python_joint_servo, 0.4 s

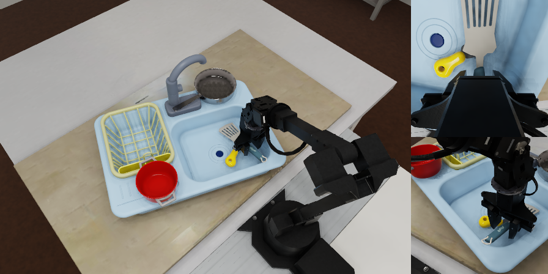R joints -20 -12 46 2 57 -14, 196 -69 63, -1 0 -100, -12 -99 0, 33. Camera -57 286 736, 43 -36 -83, -64 -77 0
arm.servo_j([-0.345, -0.218, 0.796, 0.037, 0.988, -0.244])
arm.gripper.move(0.033)

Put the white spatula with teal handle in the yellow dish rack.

arm.servo_j([-0.347, -0.189, 0.817, 0.034, 0.946, -0.248])
arm.gripper.move(0.000)
